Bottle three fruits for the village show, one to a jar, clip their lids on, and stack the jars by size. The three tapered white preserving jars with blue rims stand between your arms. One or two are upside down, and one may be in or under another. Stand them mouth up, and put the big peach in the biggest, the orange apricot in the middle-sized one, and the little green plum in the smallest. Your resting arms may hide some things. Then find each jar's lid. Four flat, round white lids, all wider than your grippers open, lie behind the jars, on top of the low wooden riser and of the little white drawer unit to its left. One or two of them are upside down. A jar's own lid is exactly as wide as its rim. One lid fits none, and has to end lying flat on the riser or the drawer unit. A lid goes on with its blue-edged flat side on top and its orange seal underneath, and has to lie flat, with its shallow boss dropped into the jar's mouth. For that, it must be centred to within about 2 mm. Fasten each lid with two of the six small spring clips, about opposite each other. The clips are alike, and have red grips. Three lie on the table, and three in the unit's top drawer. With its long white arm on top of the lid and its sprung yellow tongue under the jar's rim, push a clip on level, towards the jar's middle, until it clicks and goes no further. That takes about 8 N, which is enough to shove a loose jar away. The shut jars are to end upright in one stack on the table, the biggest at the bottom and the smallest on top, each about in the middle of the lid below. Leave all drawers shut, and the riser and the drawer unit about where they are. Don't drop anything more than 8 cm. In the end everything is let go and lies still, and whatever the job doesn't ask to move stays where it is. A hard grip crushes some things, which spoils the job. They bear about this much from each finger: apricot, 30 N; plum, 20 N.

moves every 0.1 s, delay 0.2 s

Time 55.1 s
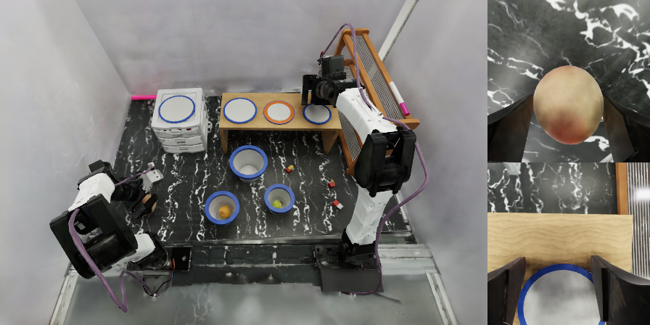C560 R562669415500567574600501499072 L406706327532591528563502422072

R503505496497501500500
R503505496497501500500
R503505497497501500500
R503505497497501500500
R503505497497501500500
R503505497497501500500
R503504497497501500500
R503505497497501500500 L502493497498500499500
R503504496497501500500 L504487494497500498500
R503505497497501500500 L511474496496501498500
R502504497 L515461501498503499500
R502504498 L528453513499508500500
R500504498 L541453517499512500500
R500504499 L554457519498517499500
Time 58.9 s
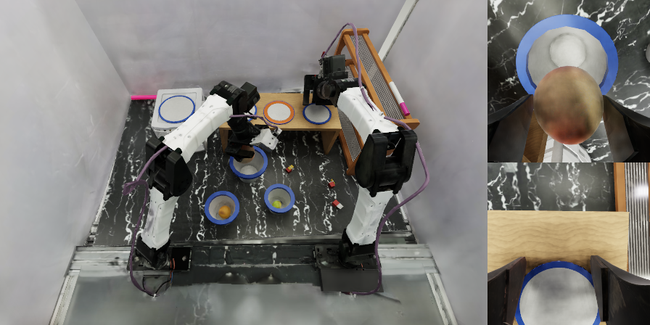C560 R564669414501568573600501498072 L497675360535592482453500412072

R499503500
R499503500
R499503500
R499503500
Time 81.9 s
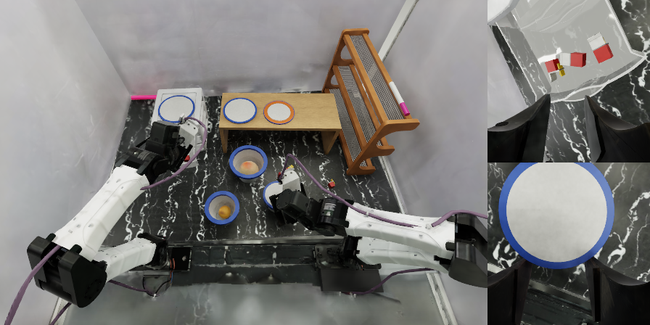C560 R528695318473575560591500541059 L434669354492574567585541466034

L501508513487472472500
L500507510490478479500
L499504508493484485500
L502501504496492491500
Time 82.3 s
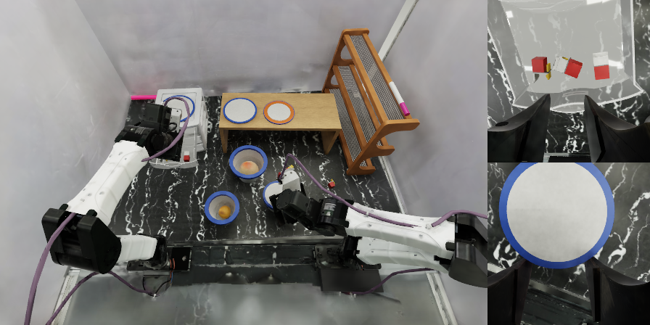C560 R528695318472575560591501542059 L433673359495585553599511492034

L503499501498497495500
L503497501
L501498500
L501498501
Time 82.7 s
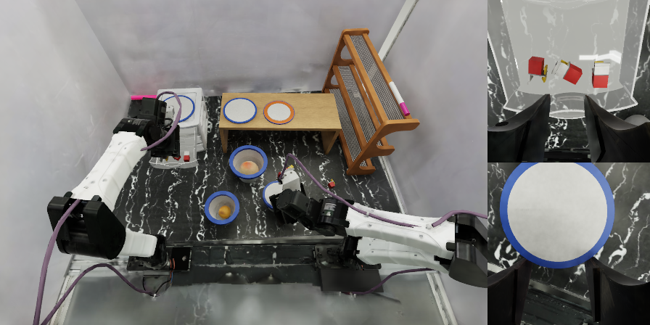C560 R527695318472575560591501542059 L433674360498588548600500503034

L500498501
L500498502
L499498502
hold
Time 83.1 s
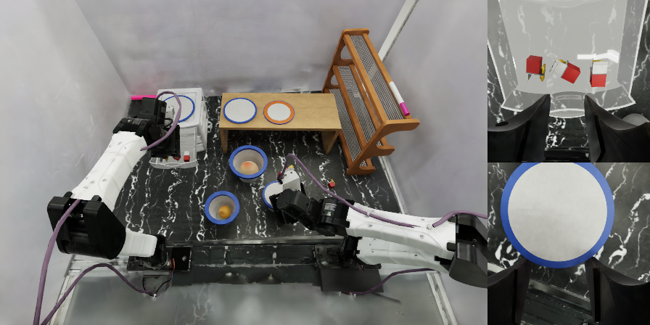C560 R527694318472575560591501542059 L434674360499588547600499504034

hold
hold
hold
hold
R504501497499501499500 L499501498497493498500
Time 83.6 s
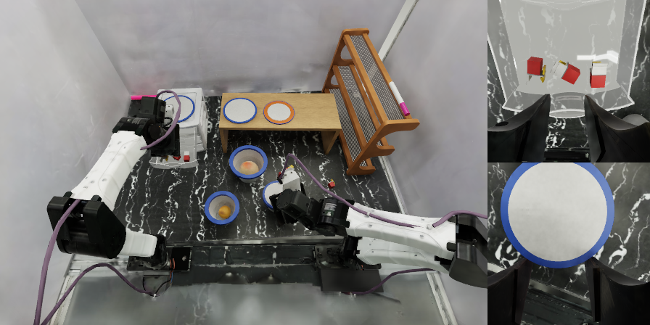C560 R527694318472575560591501542059 L433673360499588548600499503034

R507500494 L499502496494485496500
R512493489498501497500 L500503495488471492500
R517487484498500494500 L501504492483458489500
R511474491499500496500 L500503493481451489500
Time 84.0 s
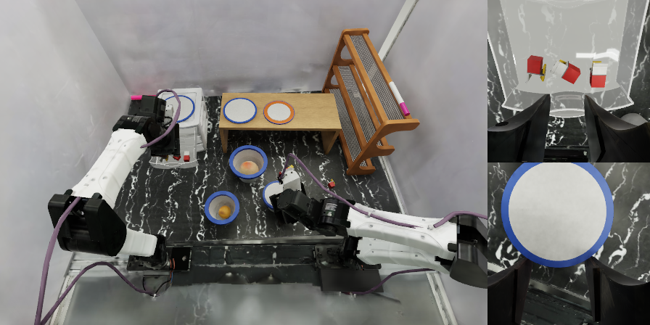C560 R528694318471575560591502542059 L434673360498589545600498508034

R505462501500501498500 L497503492480449490500
R501462528502504499522 L497502494481449491500
R500467547502504498522 L497502497482450491500
R505479564501508496516 L498506499483454491500
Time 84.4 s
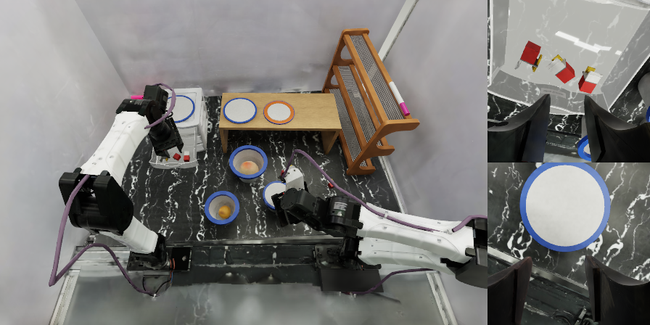C560 R527684316468573560590504544062 L435673362495596529589491546034

R503485570500508496500 L499511499483458491500
R499485572500507497500 L499513495485467493500
R497482573501508499500 L499513492487475495500
R495478575502508500500 L501507491491484497500
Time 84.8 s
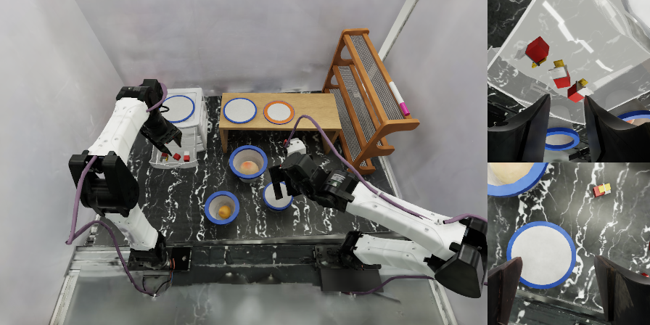C560 R529677333477573564595501532081 L433674365494599515566492575034

R494479576503509501500 L501502492495490498500
R496481575502509500500 L501500493497493499500
R497482574501509500500 L501500493497495500500
R499483573500510499500 L500500493497496500500
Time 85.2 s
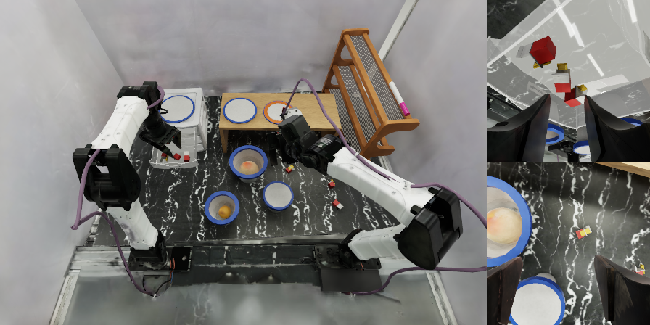C560 R529670360487572568598500519081 L433677365497600506551497586034

R502486570498510498500 L500500493497496500500
R504489567497510498500 L500500494497497501500
R505492565496511497500 L500500495
R505494553497509498500 L500500496
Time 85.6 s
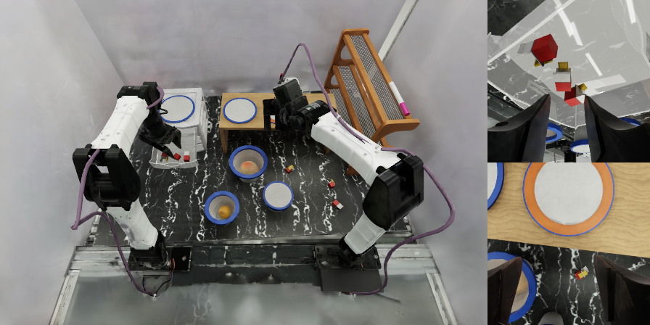C560 R527662386493569572600501508081 L433677364497600505549497587034

R504496541498508499500
R507503518497506498500
R508505505496505498500
R509508498496504497500
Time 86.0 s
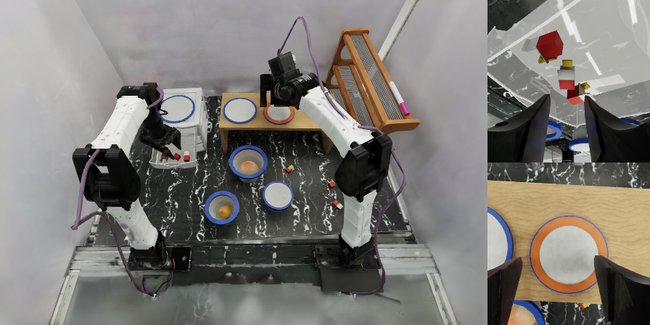C560 R525657405497567574600502502081 L433677363497600503547499588034

R509509498496504498500
R508508499497504498500
R508508499497504498500
R507507500498503498500
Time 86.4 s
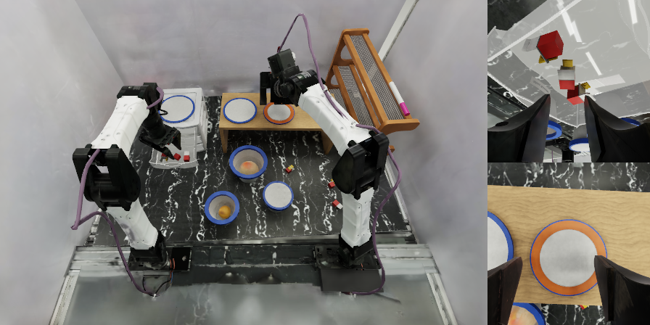C560 R525657405498568573600502501081 L433677363497600503547499588034

R505506501498502499500
R503503501
hold
hold
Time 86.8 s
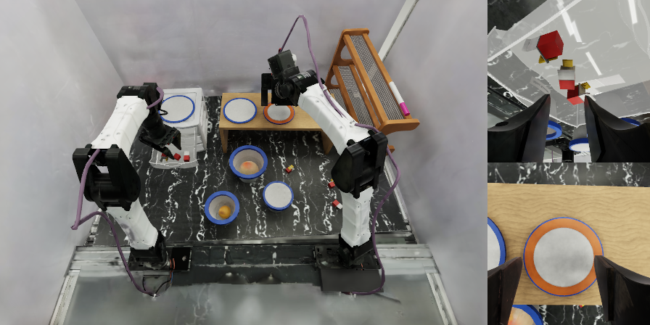C560 R527659405501570572600500499081 L433677363497600503547499588034

R499498500
R498498500
R499498500
R499498500
R499498500
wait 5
R500502505
R501505510499499500500
R502508523
R503515533
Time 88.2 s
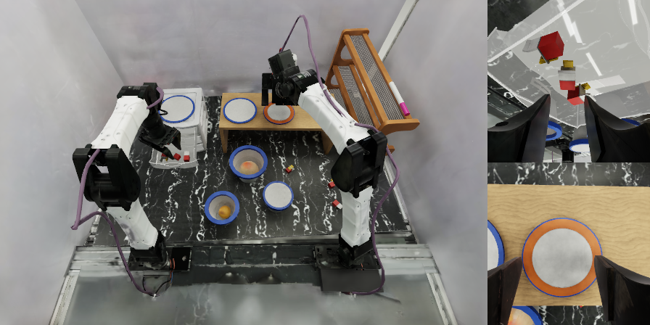C560 R527659406501569572600501498081 L433677363497600503547499588034

R504522533498499499500
R503527526497499499500
R500527512497498499500
R497522507499497500500
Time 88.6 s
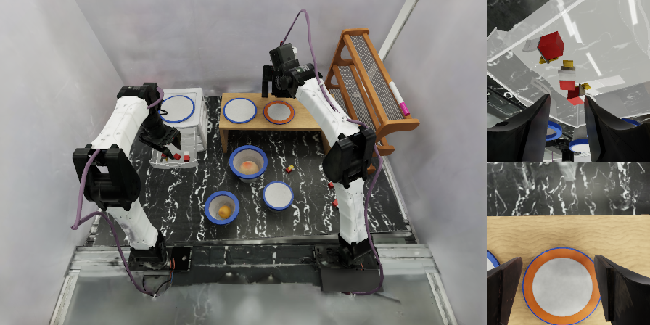C560 R529661416502568573600501496081 L433677363497600503547499588034

R496517502499497500500
R497518500499497500500
R497510499
R497506500
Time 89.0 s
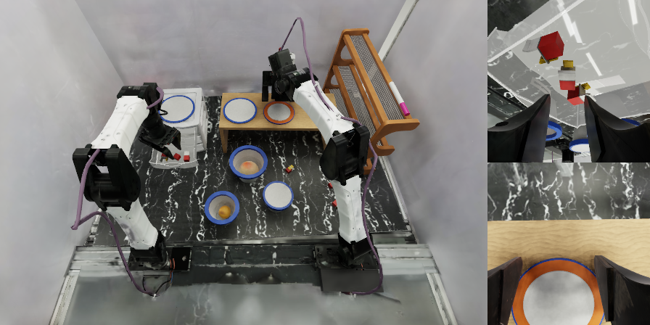C560 R529668418504570571600500496081 L433677363497600503547499588034

R498504498
R498504497
R498504496
R498504496
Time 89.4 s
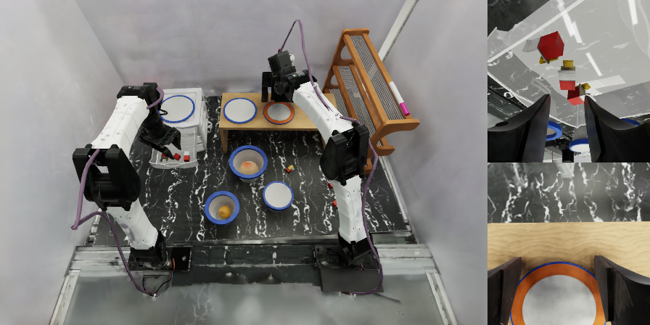C560 R529669419503569572600500496081 L433677363497600503547499588034

R498504496
R499504496
R499504497
R499504497
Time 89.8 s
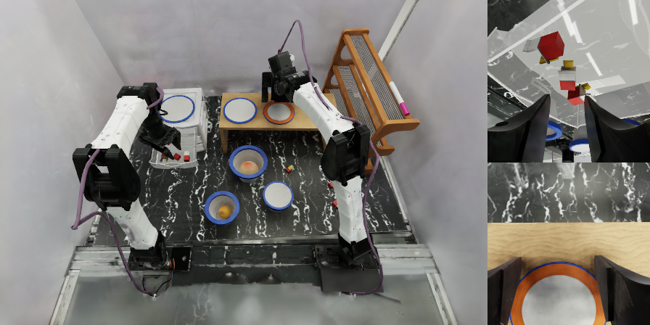C560 R529669419503568573600500497081 L433677363497600502547499588034

R499504497
R499504497
R500504497
R500504497
R500504497
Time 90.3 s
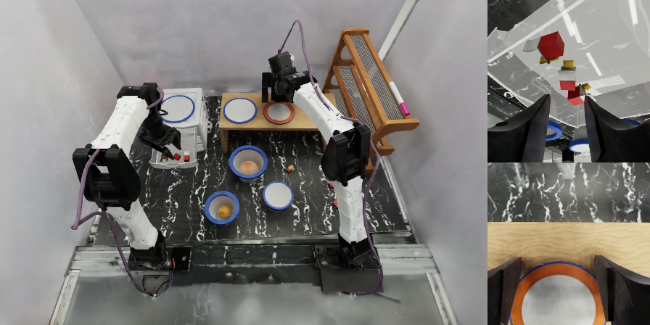C560 R529669419502568573600500497081 L433677363497600502547499588034

R500504497
R500504497
R500504497
R500504497
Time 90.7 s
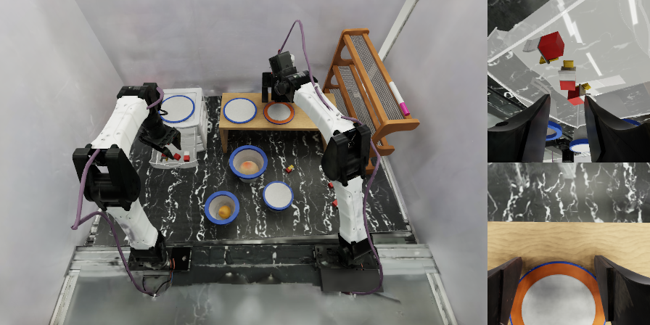C560 R529669419502569573600500498081 L433677363497600502547499588034

R500504498
R500503498
R500503498
R500503498
R500503498
R500503498
R499501497500500500500
R500499496501500501500
R500499489
R500499483501501501500
R500501478
R500502475
R498503473
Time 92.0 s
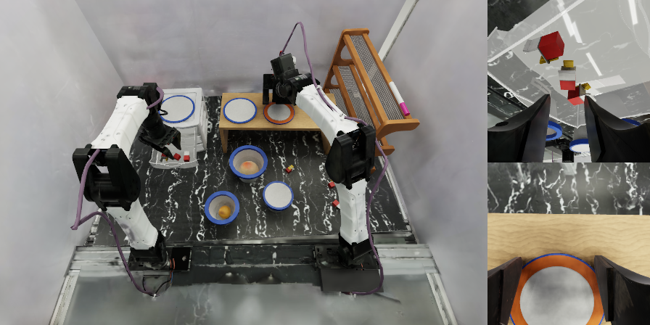C560 R529668416500568573600502498081 L433677363497600503547499588034

R498504472500501498500
R498505476499501497500
R498506480499501497500
R500506487499501497500
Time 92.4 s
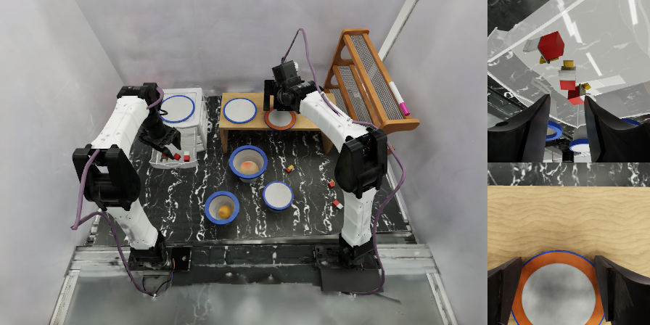C560 R529668408499568573600503499081 L433677363497600503547499588034

R500506490499501497500
R500505493499500496500
R500504495498500496500
R502500498497500495500
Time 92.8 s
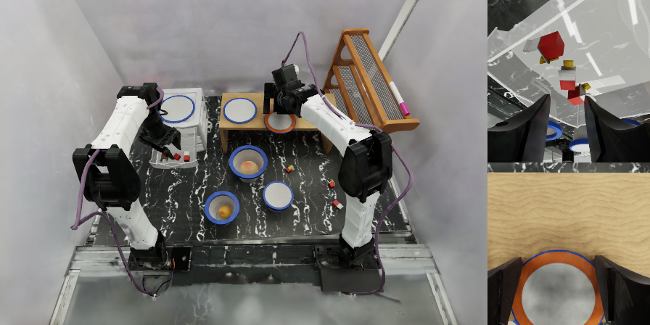C560 R529668405499568573600504498081 L433677363497600503547499588034

R503495501495500494500
R502487509497500495500
R501479521500500496500
R500474527505501498500
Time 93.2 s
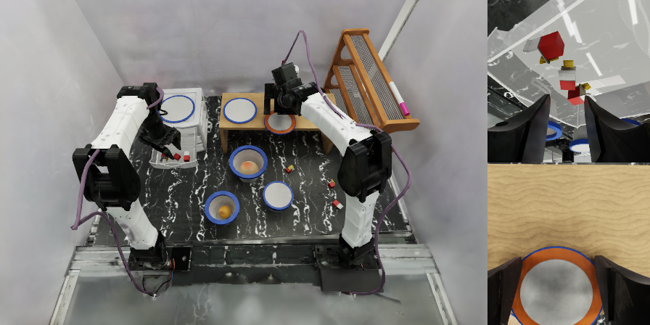C560 R529668403500572569600502498081 L433677363497600503547499588034

R499469530509501499500
R502472525510501500500
R503475521511501500500
R504478520510501499500
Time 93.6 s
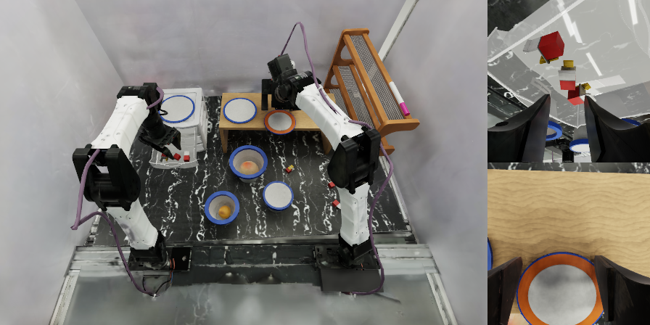C560 R527666406500576565600501499081 L433677363497600503547499588034

R504479520511502499500
R503479521511502499500
R503478522512502500500
R503479521512502500500
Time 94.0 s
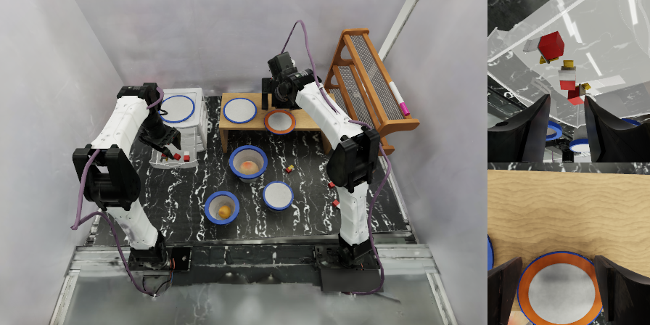C560 R528666405500576565600501499081 L433677363497600503547499588034

R503482519510502500500
R502487515508502500500
R500490510506501500500
R499496505504501500500
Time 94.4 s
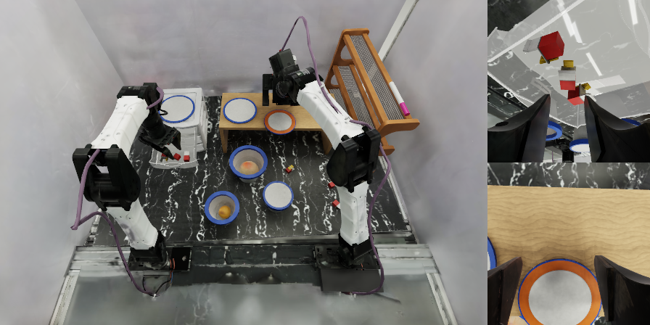C560 R528662409501572569600500499081 L433677363497600503547499588034

hold
R499503498
R499504496
R499505495
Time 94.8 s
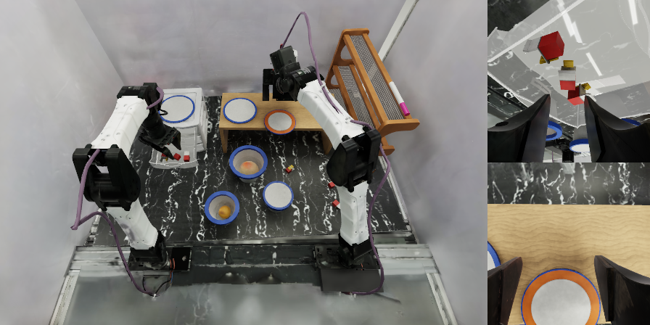C560 R529660412501568573600501498081 L433677363497600503547499588034

R499503496
R499502496
R499500497
R500500497
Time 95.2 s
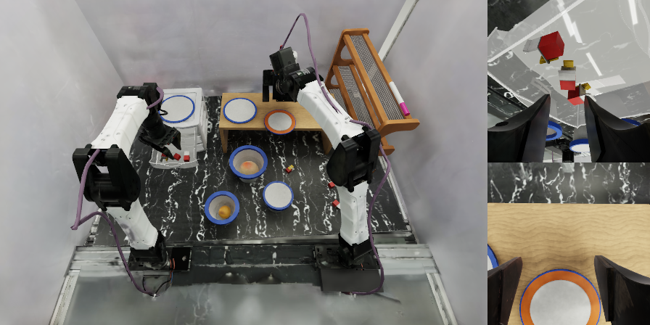C560 R529661412502569573600500497081 L433677363497600503547499588034

R500498498
R500498498
R500498498
R500498498
R500498498
R500498498
R498490497505504506460 L500503502501500500512
R496483495511508512460 L501505503501500500512
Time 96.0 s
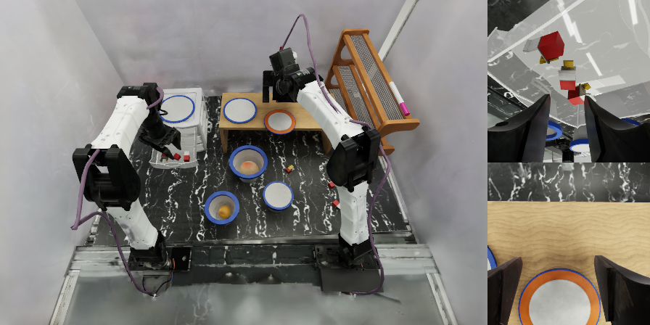C560 R529661411502569572600500497081 L433677363497600503547499588034

R495467483520515524460 L501510504502500499509
R491445476530520535487 L501514506
R489437470535522544491 L500517504
R487435470537521549500 L501518503
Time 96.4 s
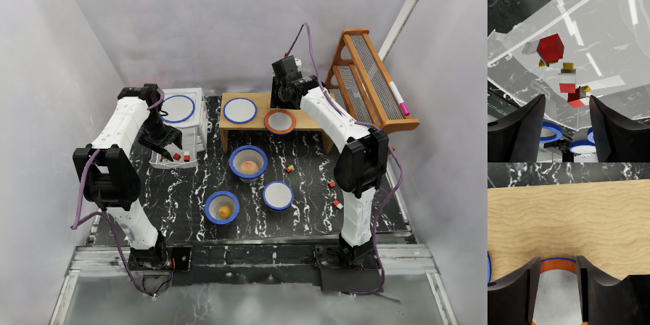C560 R531664405503568573599507490035 L433679363497600503547499588046

R490450471534520551500 L501516501500500499500
R494465471530519551500 L501512500
R496475469528519550500 L501505502
R499474467528519550500 L501503502
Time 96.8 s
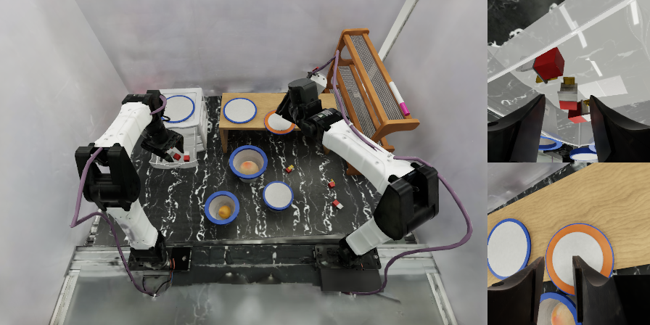C560 R530652389496545589585548479030 L433684363497600502547500588046

R500472465529518550500 L502501502
R501470464529516550500
R500476472527513550500
R499483479526509549500
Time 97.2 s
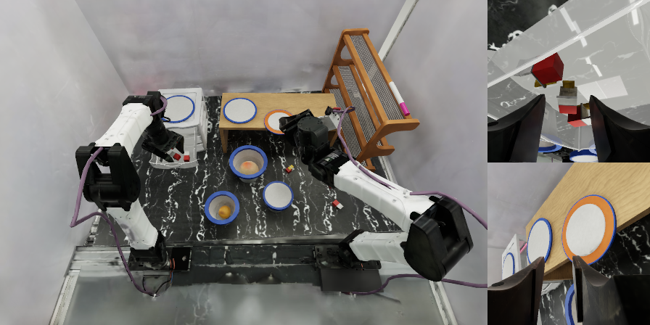C560 R530653375496525597555581481030 L433685363497600503547499588046

R500499491523507544500 L501500500500500500460
R501513497520505540500 L501500500499500500460
R499531504512504528500 L500500499499500500466
R499539507507503520500 L500500500500500500484
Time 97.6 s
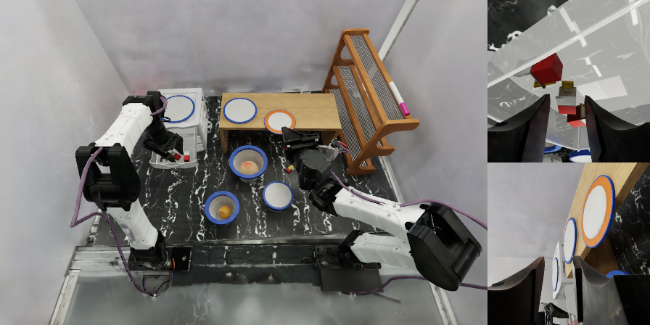C560 R530656367499505600519598495030 L433685363497600503547499588026

R498521508506501514500 L500500501500500500484
R498507509506501511500 L500500501500500500484
R499492506506500509500
R499490504506500506500 L500499500
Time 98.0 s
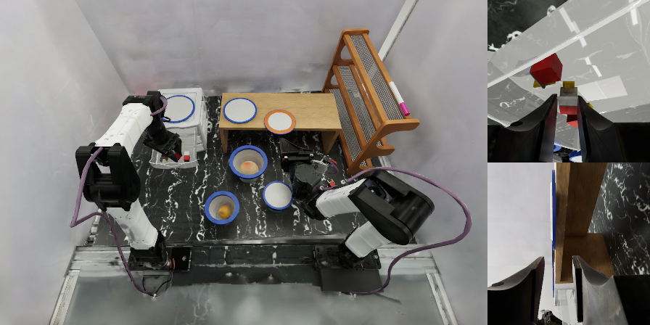C560 R530672369502504600506600495030 L433685363497600503547499588018

R499494504504500504500 L500492497498500500490
R499498504502500502500 L500484493497500500490
R499500504 L500471490496500500490
R499501504 L500462488495500500490
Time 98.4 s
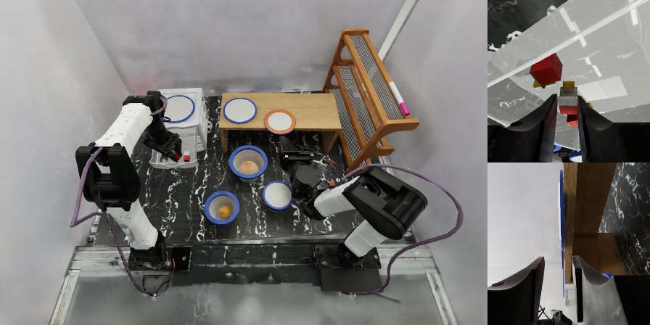C560 R530670369502500600500600500030 L433685363497600503547499588018

R499501504 L491456486496508500490
R499500503 L482455484496516500490
R498497502 L463461480497531501490
R497495501 L446466477498542501490
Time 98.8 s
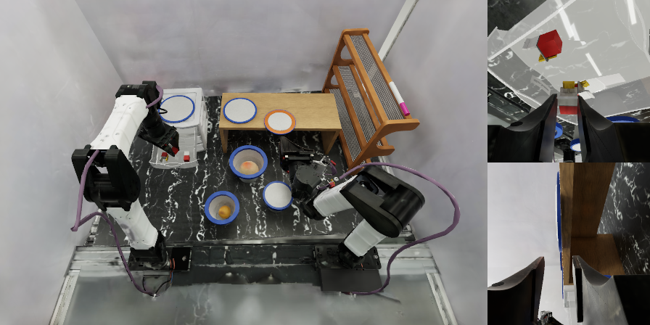C560 R530671370503500600501600499030 L433674364497600504550498587018

R497496501 L436479473497550502490
R498498500 L434487471497555501490
L439498475499551502490
L444504480501545501490
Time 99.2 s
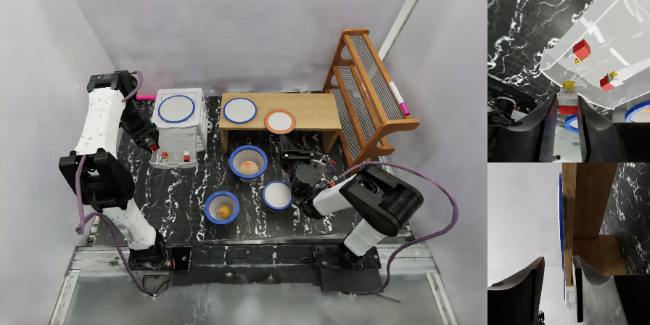C560 R530670371503499600500600501030 L417665360496600505575499566018

L452525492505535503490
L459545505509528504490
L466565510509522504490
L469572514509519504490
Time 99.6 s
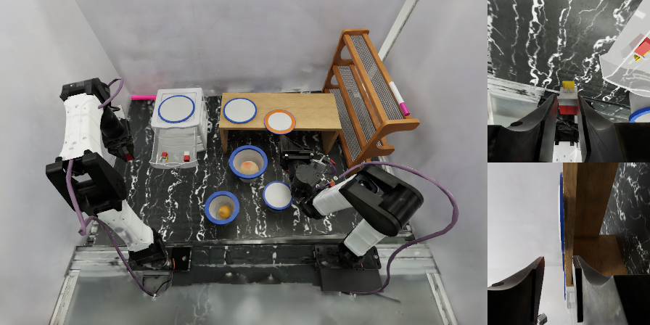C560 R530670371503499600500600501030 L400669352497600504594501534018

L472573511508514503490
L474573507506511502490
L480566503504508500490
L485562500501506499490
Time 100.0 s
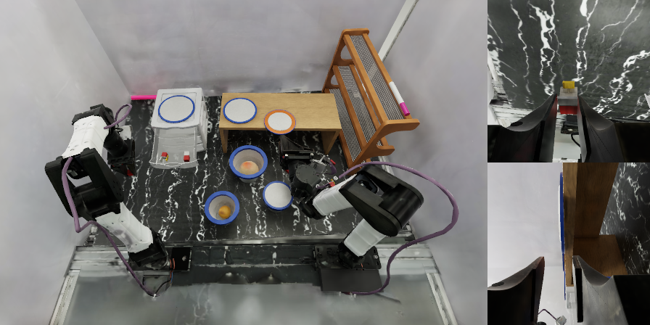C560 R530670371503499600500600501030 L394688350497600505598502520018

L491548501501504498490
L495536503501502498490
L497523504
L499517502
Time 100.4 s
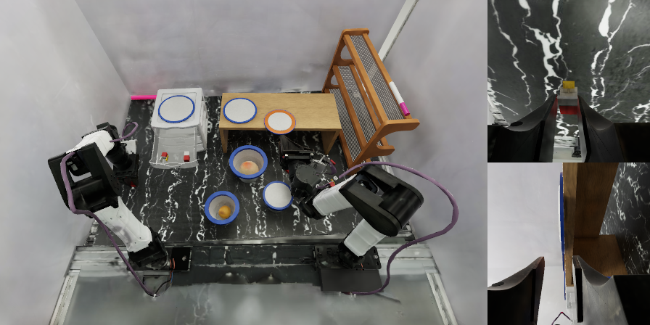C560 R530670371503499600500600501030 L390707348498600504599502513018

L500512500
L501510498
L501508498
L501508498
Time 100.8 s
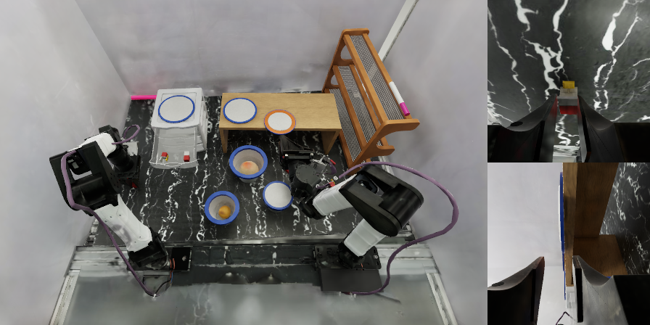C560 R530670371503499600500600501030 L389710349497600506599502512018

L501508497498500497490
L501508497498500497490
L501508497498500497490
L501505498
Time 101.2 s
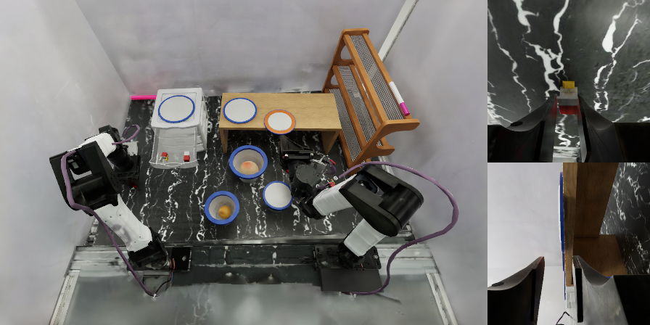C560 R530670371503499600500600501030 L389711349497600506599502512018

hold
hold
hold
hold
